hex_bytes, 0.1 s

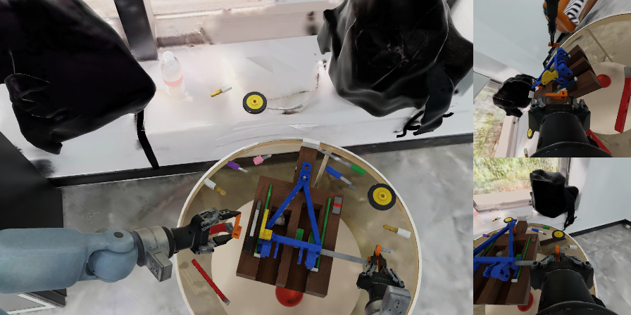R 315 1068 228, 19 64 74, 97 -1 -24, 9. L -3 1073 299, 82 46 35, -17 76 -62, 63. Camera 1232, 0 92 40, 100 0 0

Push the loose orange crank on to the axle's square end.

8007D6807800800800FFF800800800800800800CAA
